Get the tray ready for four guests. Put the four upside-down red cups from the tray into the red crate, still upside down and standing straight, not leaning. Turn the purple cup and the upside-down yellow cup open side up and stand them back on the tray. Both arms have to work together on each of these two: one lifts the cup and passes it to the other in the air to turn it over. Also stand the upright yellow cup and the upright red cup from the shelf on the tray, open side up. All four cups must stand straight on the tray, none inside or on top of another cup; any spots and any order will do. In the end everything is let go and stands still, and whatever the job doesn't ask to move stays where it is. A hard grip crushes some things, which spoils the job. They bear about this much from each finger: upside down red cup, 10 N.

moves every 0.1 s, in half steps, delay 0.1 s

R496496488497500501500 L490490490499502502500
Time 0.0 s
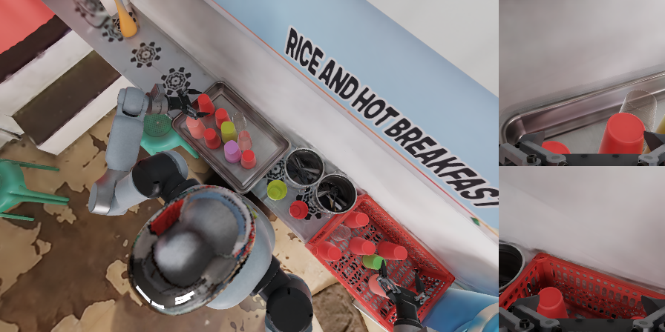C577 R613711218531559574593499462102e511673119 L453748376576558529537498407102e376717267

R492490473493502503500 L478480483
R487482448489506505500e470438494 L457462468501506506500
R481474432487506505500e462420496 L444450454499508509500e443416470
R474472407480506508500 L427436443499510512500e432392461
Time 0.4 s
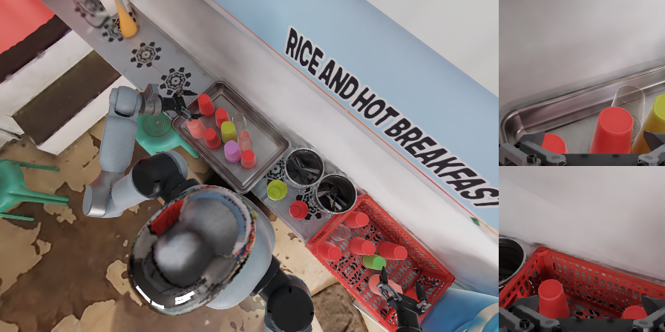C577 R610708212530563571592500461102e508668118 L448742371576560526534497406102e373712264

R473464394479508510500 L419432435500512514500
R476460387477510509500 L415428432499510512500
R476458387477510509500 L416426435499510512500e469396450
R475458388478510511500 L418428436499510512500e471382451
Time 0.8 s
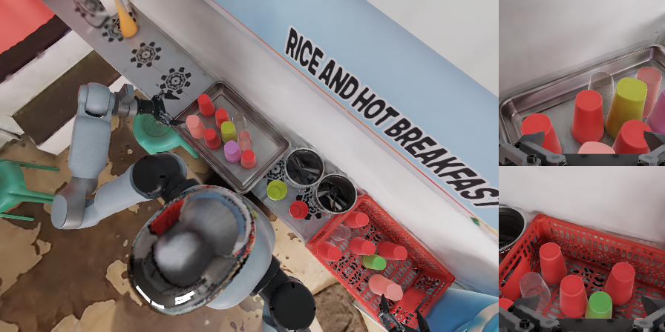C577 R604702192528575560590501457102e499654119 L432728357573566519527499404102e364694256

R475460388478510511500 L413432436497510515500
R479466403480510508500 L422440444499508512500
R483470418484508506500e478464514 L432444454500508510500e495364458
R488478443488506504500e487482508 L450462466497504508500e500378468
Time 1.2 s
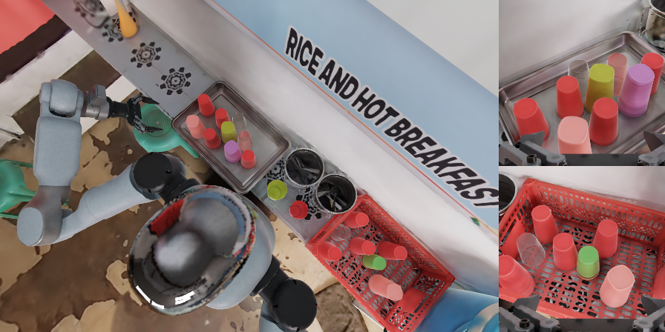C577 R598695172525584547588501452102e492642122 L417715345569571513519500402102e360673247

R494484462492504502500 L463476480498502506500
R495492482 L482490490
R500496490 L492496497e502484497
R501498496 Le501486498
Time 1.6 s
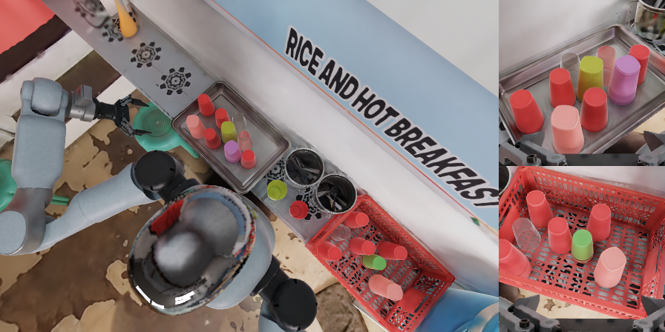C577 R597692166525587543587500450102e491639123 L411710341567573512517500401102e360659243

hold
hold
hold
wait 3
R491504513502492501465 L507508500499502502467
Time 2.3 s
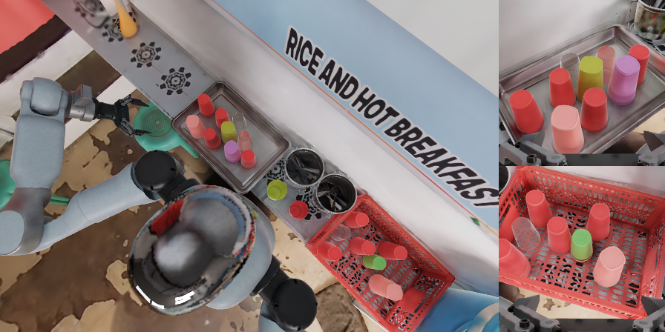C577 R597692166525587542587499450102e491639123 L411710341567573512517500401102e360657243

R481508528502486501465 L515516503499506504467
R466516557502472501473 L529528503500512507475
R452520577502460501492 L539536503500514507492e486486531
R440526595502450501500 L554550503500520510500e481488545
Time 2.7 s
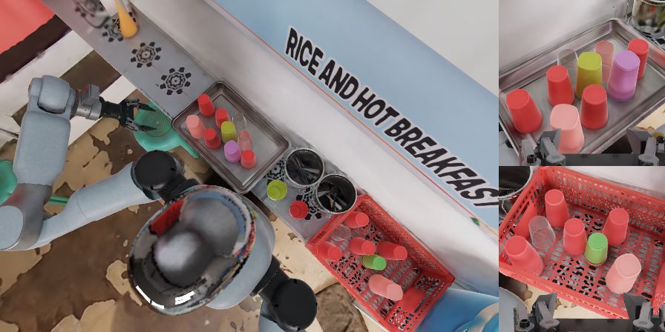C577 R592693173518587546593500463069e492640123 L414714342565575509513501401070e359657247

R433528605502444501500 L560560505501524513500
R429530611503442502500e548536480 L570564504499526512500
R429530611503442502500e561542479 L571566505499526512500
R429528614503442499500 L573566504501528513500
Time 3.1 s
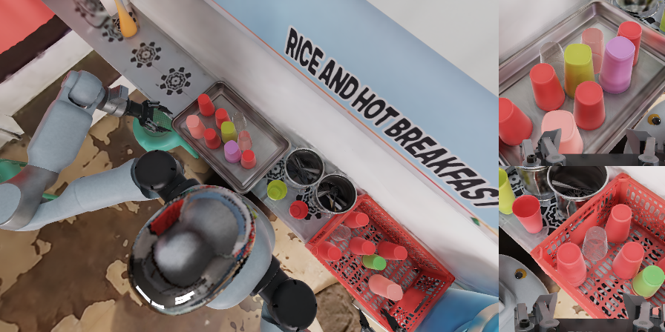C577 R579699192499586550600501500068e499644120 L426726344559581500497502400069e355656259

R428528613502442501500 L573566504500528514500e484530601
R426530612502442501500 L565564504499526512500e490536603
R424532611502442501500e627536495 L566558506500524510500
R422534611502446501500e643544503 L550550505500518510500
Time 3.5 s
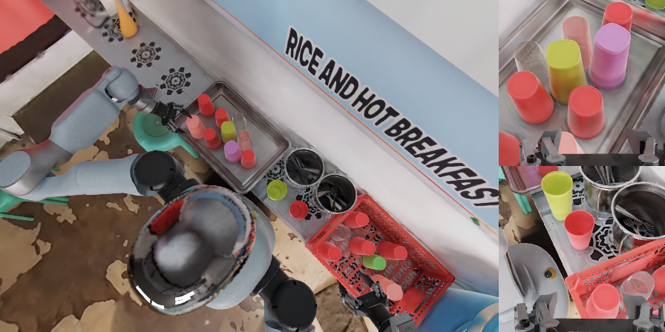C577 R566705213479586547592501538068e518648118 L439740346550586490479501402069e352660279

R423534612503448502500 L542540502500516507500
R423538609503452502500 L528528502501510506500e506524545
R422540607501456503500 L519518504501506503500e504528529
R420544603501464503500e669536579 L512506501
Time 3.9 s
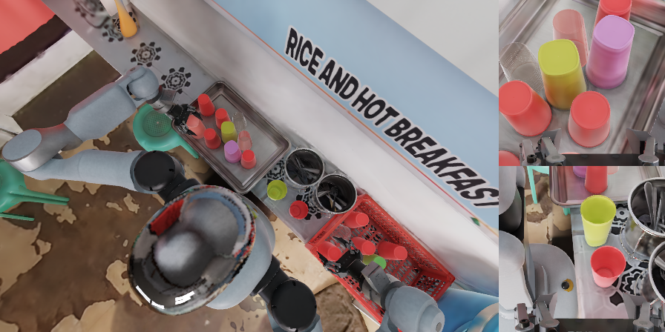C577 R552712235465585539575501566068e548654124 L446748346545588486470500405069e352662292

R423548602501468503500e661536598 L504502501
R425552599502478501500
R426556597502488501500
R422556592499494504500
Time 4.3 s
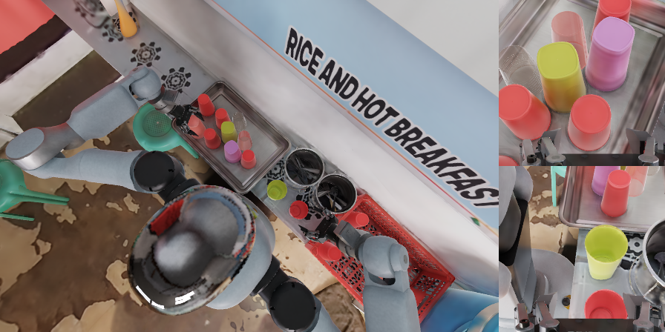C577 R539722257459584534564500577068e579659143 L447748346545588485470500405069e353663293

R422554592499494504500
R424552596e593460665
R433552595
R437552595499498497500
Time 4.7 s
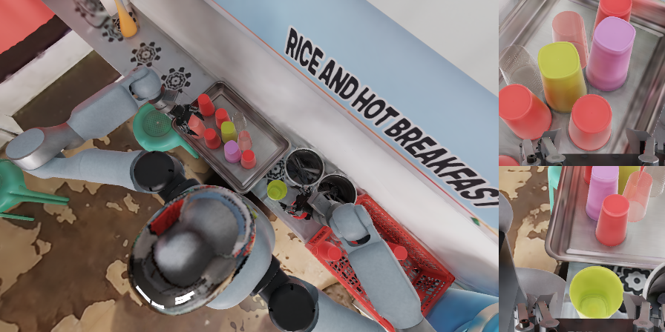C577 R524732277456583535562501578068e598658172 L447748346545588486470500405069e353664293

R435550598
R431548598500496500500
R431548601
R438540591502498501500e487506646
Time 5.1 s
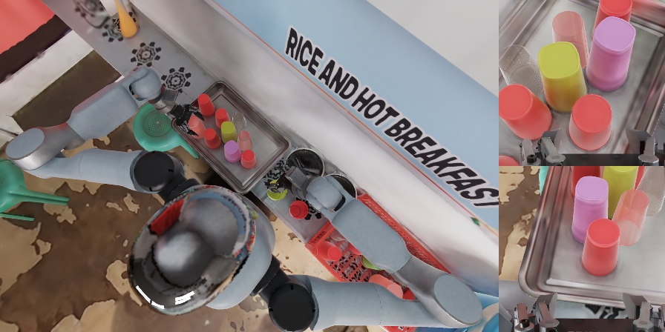C577 R511741298456583535562500579068e605657206 L447748346545588486470500405069e353664293

R447536580e477494625
R468528553
R478518539
R489510517e490482532
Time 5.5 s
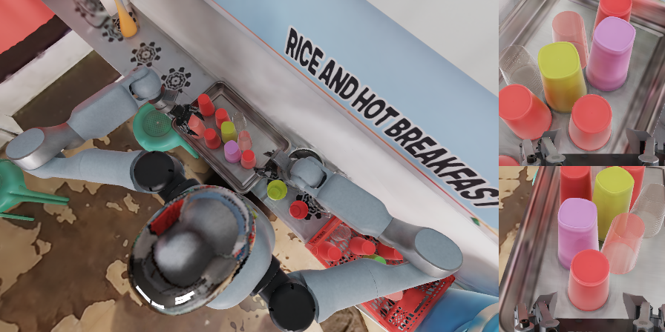C577 R503747311455582535561499579068e602658228 L447748346545588486470500405069e353664293

R495504507e495478518
R504502501
hold
hold
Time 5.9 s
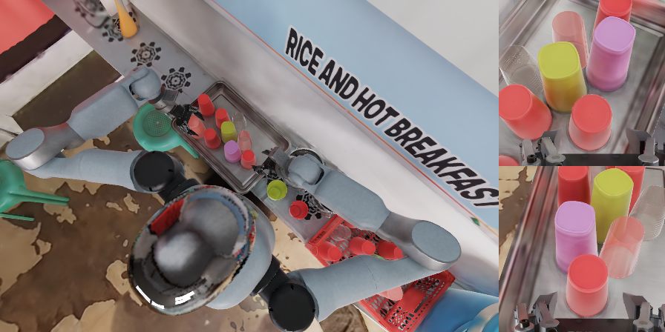C577 R501748313455582535561499579068e600657233 L447748346545588486470500405069e353664294

hold
R487514508 L509516497
R477528516 L518532495
R463552523e474504567 L528554490
R456566528e465504580 L535566488
R470560523 L529556486e509520530
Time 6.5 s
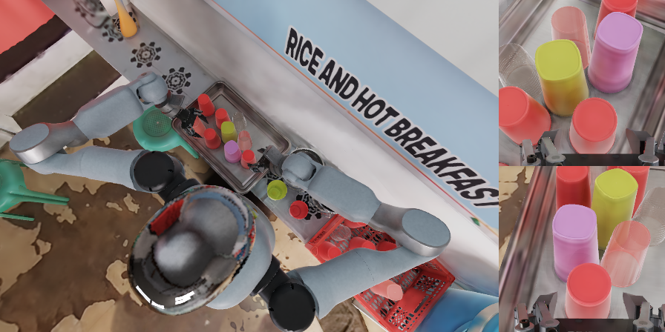C577 R496754317455582536561499579068e598658240 L452756345545588486470500405069e353664297

R479544517 L518540491e506520519
R490522508e484490528 L508520498
R496508502e490480518 L502506501
hold
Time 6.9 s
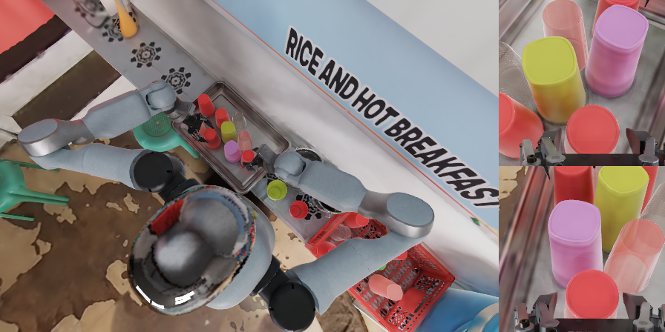C577 R492761320455582535561500579068e593659249 L455763343545588485469500405069e354667301

hold
hold
hold
R498502499500500500481 L502502501502500501481
R497502501500500500481 L502502501502500501481
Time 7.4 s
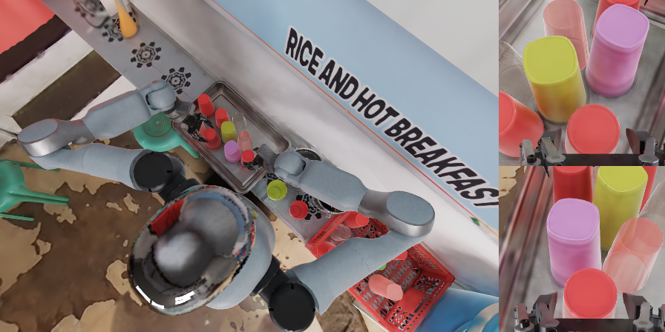C577 R492762320455582535561499579066e593658249 L455763344544588486470500405066e354667302

R497502501500500500485e492478512 L501502498500502500486
R500500500499502502495e492478512
R503502499
hold
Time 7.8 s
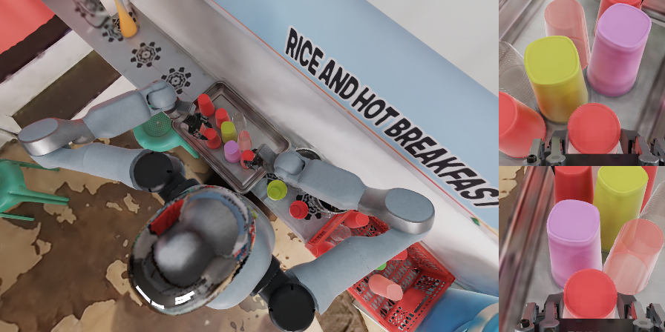C577 R492762320455582535562500579052e592655251 L455763344544589486469500405051e354667302

hold
R500484500500500500507 L499486497
R500468500 L499470497
R500436500 L502440501
R498414499e499424487 L503422499
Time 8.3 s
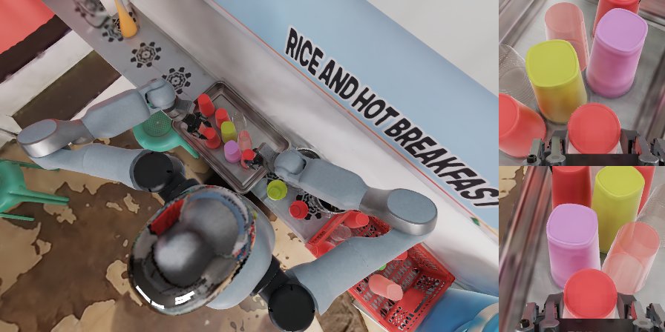C577 R492758320456583535562500579052e592652250 L455759344544589485469499405051e354667301

R496388502e494402481 L504400501
R499376502 L503388499
R499386502 L503398502
R499402502e483410471 L503412502e498474499
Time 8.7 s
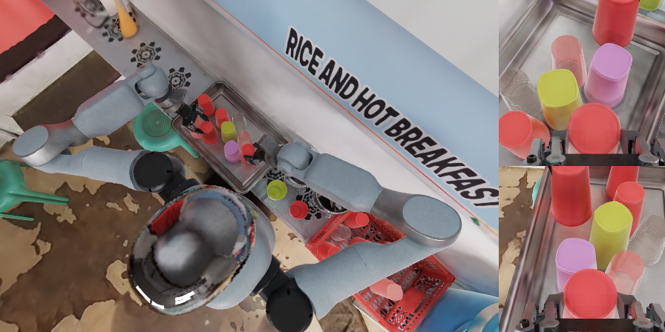C577 R492737320455583535562501578052e591636246 L455740344544589485469499405051e353666297

R497430501e475416483 L503438502e497466501
R501452503 L499462502
R498482496 L501482498
R496492495e494484498 L501492498
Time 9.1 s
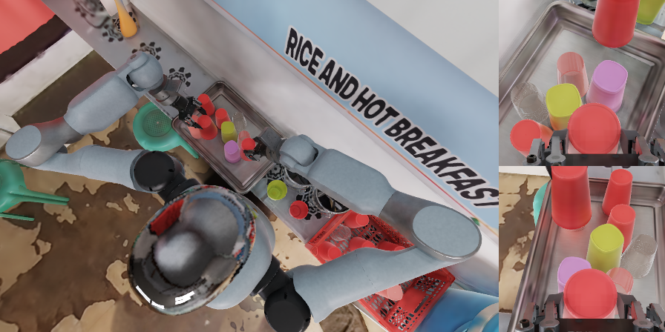C577 R492725321455582535562500579052e589624242 L455729344544588486469500405051e353663297

R498498496e494488501
hold
R497500498
R497500498
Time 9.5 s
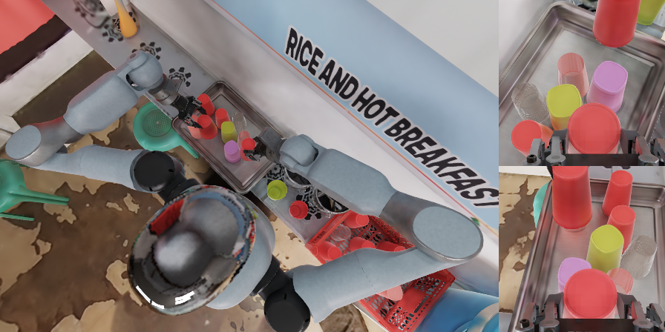C577 R492724320455582535562500579052e588622242 L455728344544589486469500405051e353663297

hold
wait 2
R513496487500504500500 L506490499
R527492478500510500500 L508480498498502499500
R558486457501520498500e512462426 L531480497498510496500
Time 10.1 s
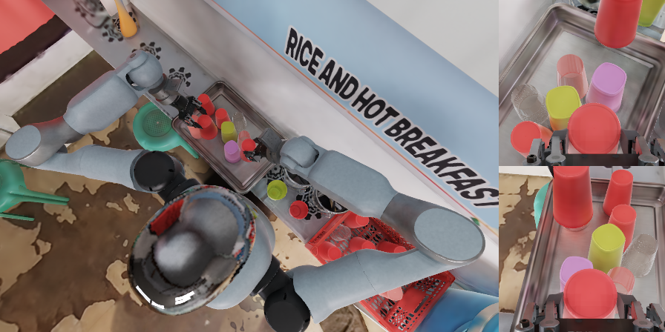C577 R493724319456582536563500577052e589621238 L455727343544588485469499405051e354663299

R577484441501526498500e514452395 L550484498497516493500e513484555
R598484424501532498500 L572492494497522491500e522484581
R605484417500534500500 L582500493497524491500
R607488411499536502500e508492329 L593502488496524492500
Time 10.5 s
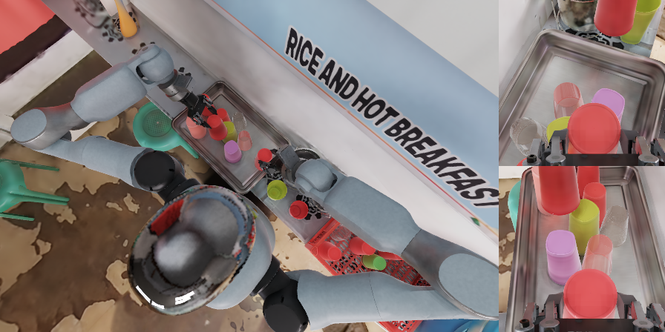C577 R510721307464582544577499564052e592616217 L467724341546586477457499410051e357661311

R608490414500538500500e493498323 L597500489497524493500
R608494414500538500500 L597500489498520496500
R606496415500538500500 L597502489499516497500
R605498417502538501500e456578305 L596502491503512502500
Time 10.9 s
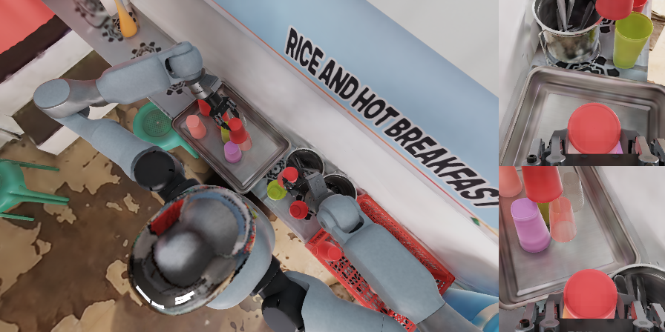C577 R532720290477583551591499542052e591619182 L487724338545583468443499418051e369660332

R604496419502538501500e436610306 L593502491504508505500
R604496419501538503500 L583502492505504506500
R604494423505538503500 L573506496507502507500
R618496413503542499500e347386419 L560528497507502505500
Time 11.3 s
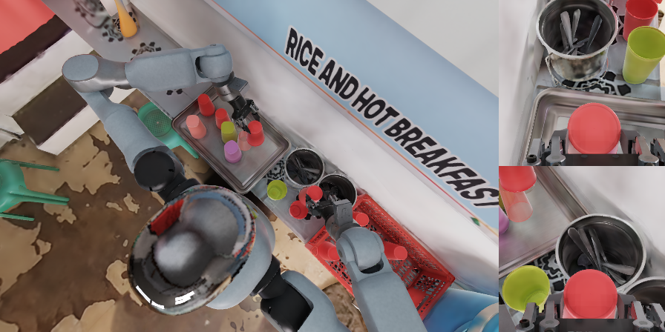C577 R552720275489583555598500519052e578631149 L504725335540586468439499421051e385658350

R638496398503548499500e326342449 L552550499505500503500
R658496383501554498500e325348470 L533578498501498506500e547486530
R662496381499554497500e354392487 L524588497502500504500e544484525
R640500395498548496500 L512592503
